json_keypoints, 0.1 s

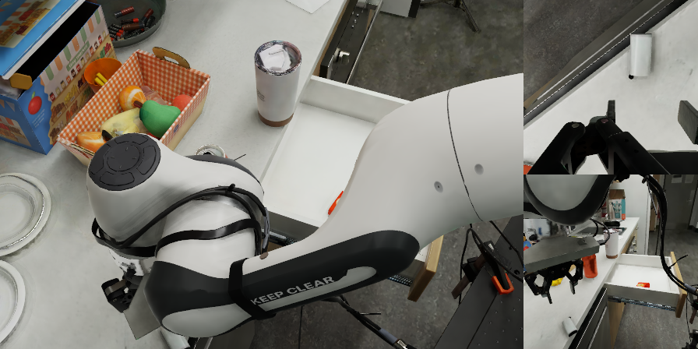R 571 354 293, 4 3 -100, 36 93 5, 62. Camera 274 493 1041, 35 -44 -83, -79 -62 0
{"arm": {"points": [566.6, 350.2, 412.6, 556.5, 316.3, 290.9, 585.7, 392.4, 294.6]}}

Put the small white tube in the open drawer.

{"arm": {"points": [546.9, 358.2, 410.9, 531.3, 321.5, 290.5, 566.1, 396.0, 291.3]}}
